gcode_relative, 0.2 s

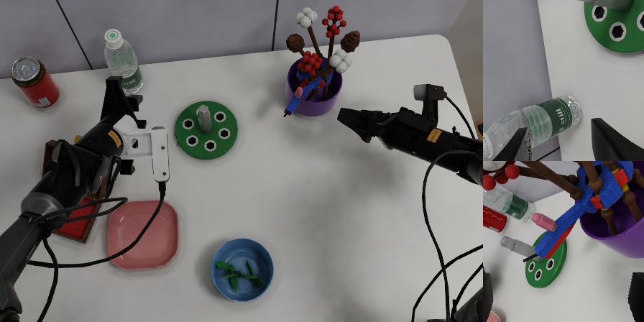R 400 -249 158, 61 70 -36, 25 -61 -76, 85. L 443 129 180, 69 -27 -67, -69 5 -72, 40. Camera 17 -1 1018, 35 -4 -94, -12 -99 0

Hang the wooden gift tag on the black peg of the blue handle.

T2 G91 G1 X-4.2 Y18.8 Z-10.1 A4.8 B1.5 C-1.1 S40.5
